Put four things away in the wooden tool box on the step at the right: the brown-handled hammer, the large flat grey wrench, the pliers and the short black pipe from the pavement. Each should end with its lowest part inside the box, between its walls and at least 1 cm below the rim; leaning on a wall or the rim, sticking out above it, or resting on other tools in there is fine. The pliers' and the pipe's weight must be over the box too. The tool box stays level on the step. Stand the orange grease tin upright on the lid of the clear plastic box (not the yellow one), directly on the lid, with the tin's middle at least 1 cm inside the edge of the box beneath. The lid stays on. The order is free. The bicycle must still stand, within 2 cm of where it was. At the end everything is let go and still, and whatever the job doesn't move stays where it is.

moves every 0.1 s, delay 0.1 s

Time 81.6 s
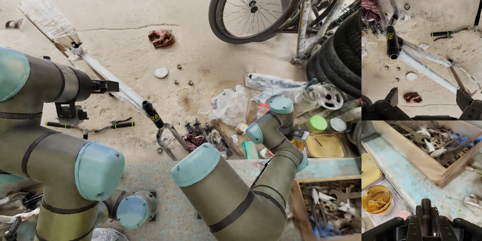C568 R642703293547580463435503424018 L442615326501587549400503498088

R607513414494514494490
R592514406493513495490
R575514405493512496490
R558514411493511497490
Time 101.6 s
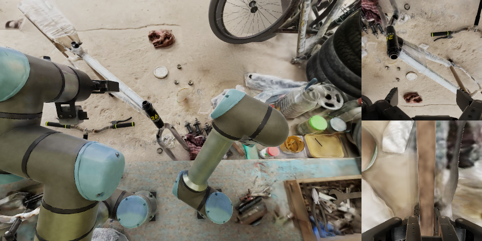C568 R579784354500600500418500443023 L442615326501587549400503498088

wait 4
R499496499
R497492498
R497486498
R498483499
R500481500
R500482500
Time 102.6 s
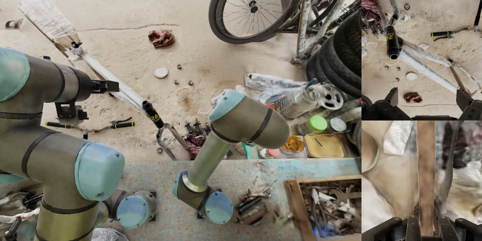C568 R578780354500600500418500443023 L442615326501587549400503498088

R500482500
R499482499
R499482499
R500487500
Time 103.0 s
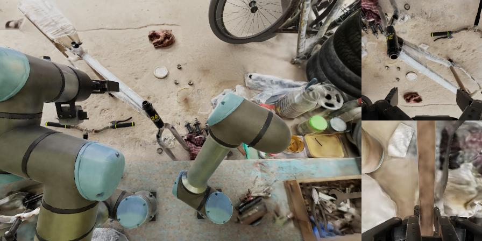C568 R578774354500600500418500443023 L442615326501587549400503498088

R500487500
R500486500
R501481501
R501482501
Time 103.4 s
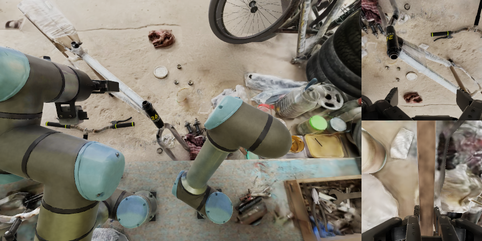C568 R578769353500600499418499443023 L442615326501587549400503498088

R502482502
R502482501
R502481501
R501485501
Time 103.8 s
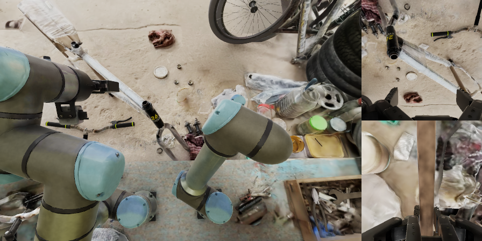C568 R578763354500600499418499443023 L442615326501587549400503498088

R502486501
R502485501
R503482501
R503482501
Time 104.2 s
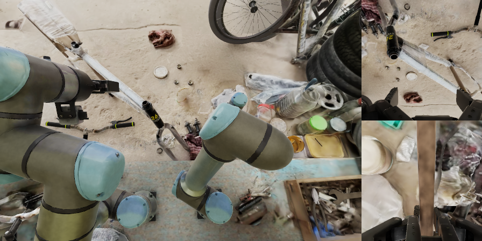C568 R578758354500600499418499443023 L442615326501587549400503498088

R503482500
R503481500
R504481500
R503487501
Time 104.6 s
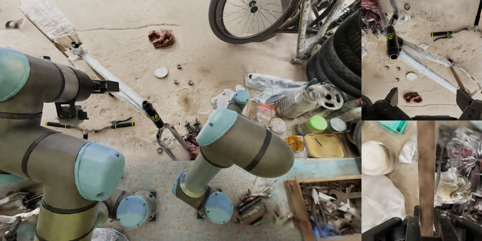C568 R579752353500600499418499443023 L442615326501587549400503498088

R504487501501501499490
R504486500
R505482499
R505482499
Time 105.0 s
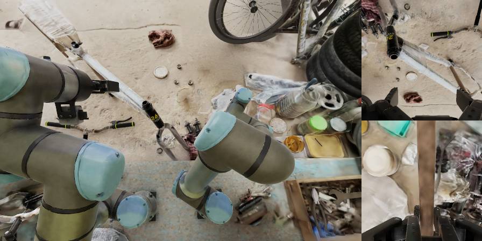C568 R580748353500600500417500444023 L442615326501587549400503498088

R505482500
R505482500500501500490
R505482500
R504487500
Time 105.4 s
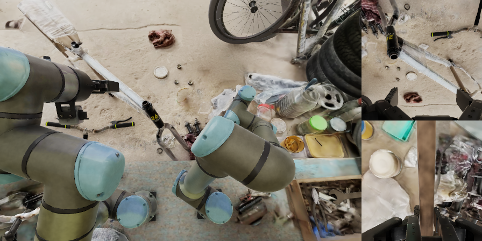C568 R582742353500600500417500445023 L442615326501587549400503498088

R505487499
R506487499
R508483499501501500490
R508483499
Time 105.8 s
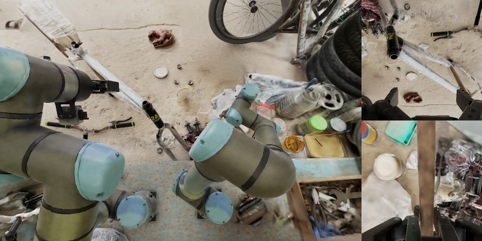C568 R584737352500600499417500445023 L442615326501587549400503498088

R508483498
R508483498500501499490
R507483499
R505488499
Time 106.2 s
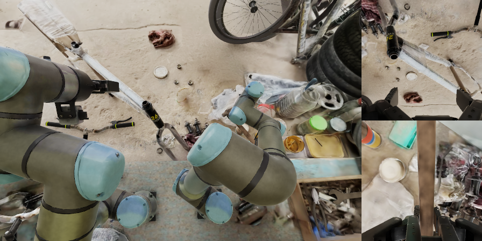C568 R586732352500600500416500446023 L442615326501587549400503498088

R506489499
R508489498501501500490
R510485498
R510484497
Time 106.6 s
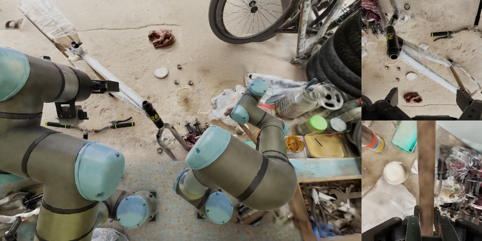C568 R589728351501600500415500447023 L442615326501587549400503498088

R510484497500501500490
R511485497
R511485498501502499490
R508489499
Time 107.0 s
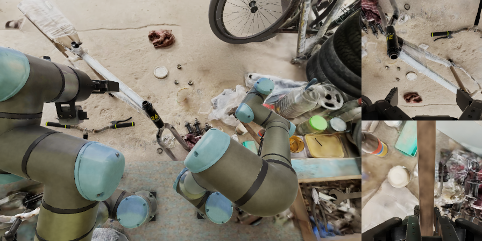C568 R592724350500600500415500448023 L442615326501587549400503498088

R508490498
R509491497500501500490
R513488496
R513487496500502500490
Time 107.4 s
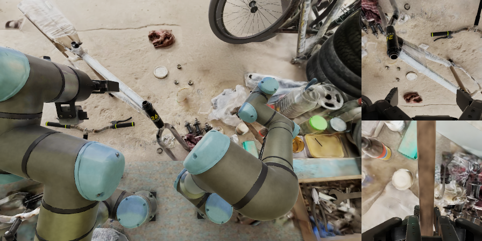C568 R595720349501600500414501449023 L442615326501587549400503498088

R513487496
R513487496
R513488497501501499490
R508492498
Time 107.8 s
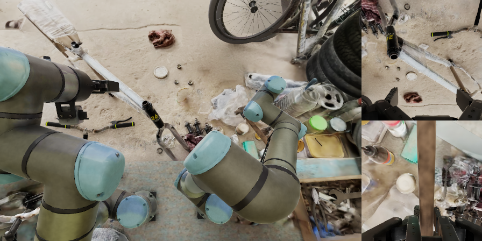C568 R600716347501600500413501451023 L442615326501587549400503498088

R503495499
R501498500
R500498500
hold
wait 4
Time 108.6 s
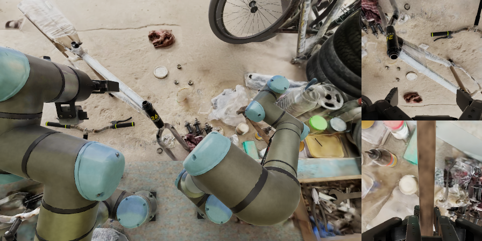C568 R601715347502600501413502451023 L442615326501587549400503498088

hold
R507499501500502500490
R525497501500508500490
R554494501500516501490
R584491497500524501490
R610490489500530501490
R629490475500536500490
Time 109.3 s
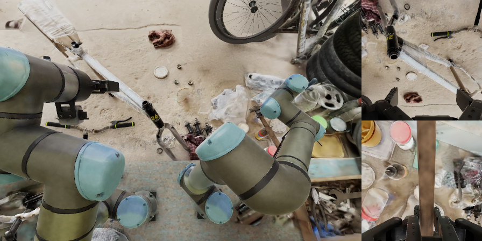C568 R622712346501600501404502471023 L442615326501587549400503498088

R646491457500541501490
R596495467500527501490
R601497452500529501490
R612500430500534501490
